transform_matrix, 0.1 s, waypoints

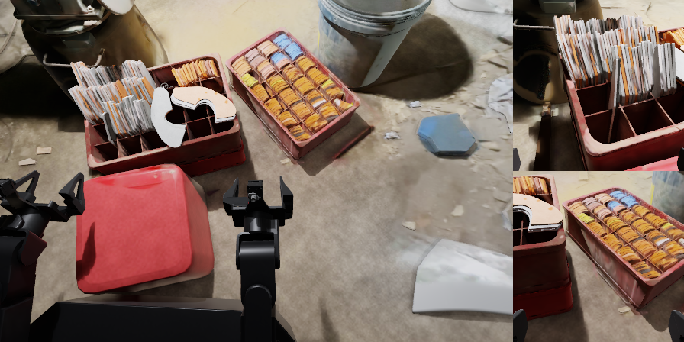R 453 -214 352, 92 3 -39, 5 -100 4, 90. L 451 227 363, 95 -1 -32, -2 -100 0, 99. Camera 283 -233 931, 32 4 -95, 4 -100 -3
right matrix: 0.384 0.048 0.922 0.453 0.051 -0.998 0.030 -0.214 0.922 0.035 -0.386 0.352; gripper: 0.090
left matrix: 0.318 -0.015 0.948 0.451 -0.005 -1.000 -0.014 0.227 0.948 0.000 -0.318 0.363; gripper: 0.099

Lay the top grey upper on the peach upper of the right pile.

right matrix: 0.424 0.152 0.893 0.490 0.100 -0.988 0.120 -0.162 0.900 0.038 -0.434 0.358; gripper: 0.077
